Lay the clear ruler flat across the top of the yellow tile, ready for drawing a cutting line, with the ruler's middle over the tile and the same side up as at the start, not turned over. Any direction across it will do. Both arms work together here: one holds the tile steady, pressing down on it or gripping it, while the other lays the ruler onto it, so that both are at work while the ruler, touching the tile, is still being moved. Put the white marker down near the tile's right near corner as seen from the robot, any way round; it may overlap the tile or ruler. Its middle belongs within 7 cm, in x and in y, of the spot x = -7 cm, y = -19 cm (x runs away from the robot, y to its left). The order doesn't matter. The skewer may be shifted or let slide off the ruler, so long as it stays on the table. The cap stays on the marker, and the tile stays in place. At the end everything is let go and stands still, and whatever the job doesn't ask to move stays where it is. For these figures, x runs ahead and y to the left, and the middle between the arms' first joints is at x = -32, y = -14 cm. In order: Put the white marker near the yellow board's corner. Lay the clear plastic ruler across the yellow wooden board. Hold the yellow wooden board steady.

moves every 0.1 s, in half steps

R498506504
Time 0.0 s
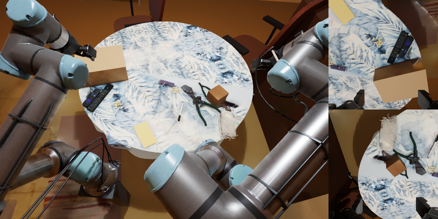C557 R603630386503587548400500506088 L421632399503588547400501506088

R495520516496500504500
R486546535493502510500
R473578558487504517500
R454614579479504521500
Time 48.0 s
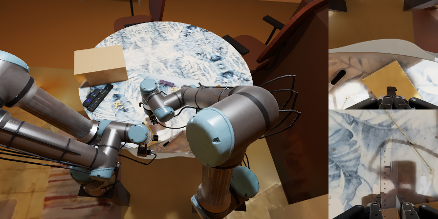C557 R490730380503600501535500406028 L484727354503593536400500508000

hold
hold
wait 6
R500502500 L504504498
R500506500 L504508496502500500500
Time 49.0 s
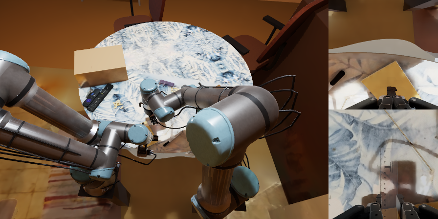C557 R490730380503600501535500406028 L484728354503593537400500508000

R500508500 L506512496
R500510500 L506514496
R500512500 L506514496
R500510500 L504514496
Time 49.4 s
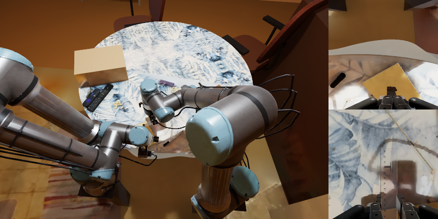C557 R490731380503600501535500406028 L484729354503593537400500508000

R500510500 L504514496
R500508498 L502512498
R500508498 L502512498
R500508498 L502510498
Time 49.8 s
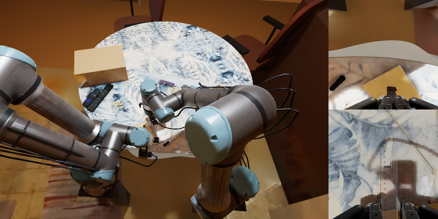C557 R490732380503600501535500406028 L485731353503593537400500508000

R500506498 L502510498
R500506500 L502510498
R500506500 L502508498
R500506500 L500508498
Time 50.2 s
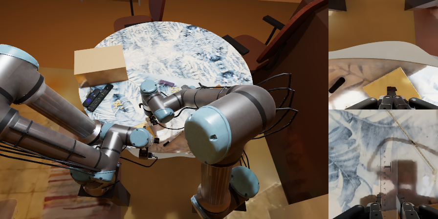C557 R489733380503600501535500406028 L485732353503593537400500508000

R500506500 L500508500
R502506500 L500508500
R502506500 L500508500
R500506500 L500508500
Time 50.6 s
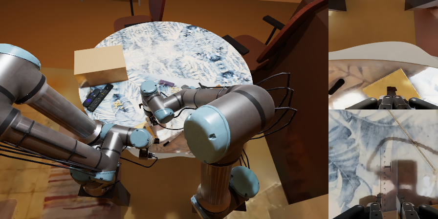C557 R490733380503600501535500406028 L485733353503593537400500508000

R500504500 L500508500
R500504500 L500508500
L500506500
L500504500
